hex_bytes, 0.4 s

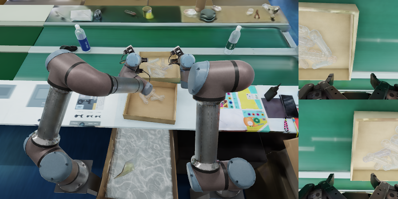R 201 932 920, 1 71 70, -100 0 2, 87. L -100 937 940, 1 71 71, -100 0 2, 87. Camera 1011, -2 84 54, 100 2 0

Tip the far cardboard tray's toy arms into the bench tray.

7FF7FB7FA800800800012800800800800800800007
